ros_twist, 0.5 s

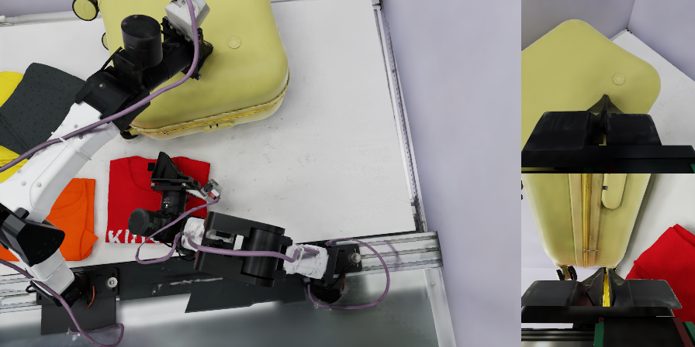R 288 54 78, 98 -17 -8, -11 -17 -98, 9. L 468 -90 256, 67 -63 -38, -67 -74 3, 0. Camera 66 -159 885, 20 -2 -98, -10 -100 0

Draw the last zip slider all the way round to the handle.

right_twist: {linear: {x: 0.023, y: 0.016, z: 0.003}, angular: {x: 0.02, y: 0.00, z: -0.04}}
right_gripper: {position: 0.008}
left_twist: {linear: {x: -0.001, y: -0.001, z: 0.003}, angular: {x: -0.01, y: -0.01, z: 0.00}}
left_gripper: {position: 0.000}
